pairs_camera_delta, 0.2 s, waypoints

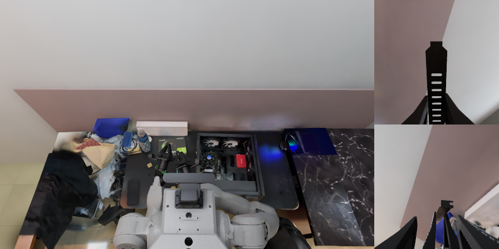R -43 169 1241, -32 -89 33, 37 21 91, 44. L -115 127 1288, 23 -96 16, -25 -21 -94, 18. Camera 1492, -1 -54 -84

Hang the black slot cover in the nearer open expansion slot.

R: position x=-13 y=+6 z=+6 rotation rx=-0.9 ry=-0.4 rz=+0.7 grip=+1 | L: position x=-1 y=-1 z=-3 rotation rx=+0.0 ry=+3.3 rz=-0.3 grip=-18
